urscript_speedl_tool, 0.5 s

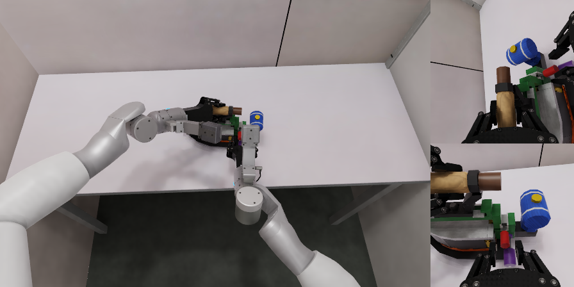R 68 778 423, 0 42 91, 100 1 0, 28. L 8 705 483, 75 45 48, -5 76 -64, 25. Camera 867, -1 88 47, 100 1 0

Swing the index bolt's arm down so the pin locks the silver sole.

speedl(in_tool([-0.001, 0.000, 0.034, -0.01, 0.00, -0.01]), a=5) # right
rq_move(255) # right
speedl(in_tool([0.001, 0.000, 0.000, 0.00, 0.00, 0.00]), a=5) # left
rq_move(255) # left
